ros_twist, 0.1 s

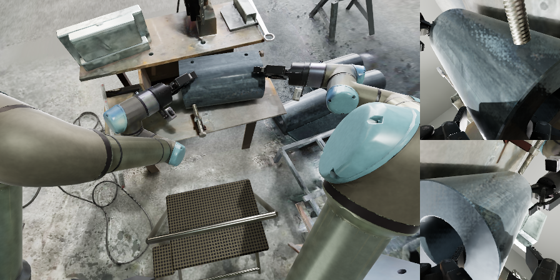R 781 -140 144, 23 95 -19, -56 29 78, 77. L 742 101 138, 78 -58 -25, 18 58 -80, 71. Camera 206 -56 730, 44 9 -89, 9 -99 -5

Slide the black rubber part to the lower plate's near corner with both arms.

right_twist: {linear: {x: -0.005, y: -0.006, z: 0.002}, angular: {x: 0.00, y: 0.00, z: 0.00}}
right_gripper: {position: 0.077}
left_twist: {linear: {x: -0.001, y: -0.008, z: 0.000}, angular: {x: 0.00, y: 0.00, z: 0.00}}
left_gripper: {position: 0.070}
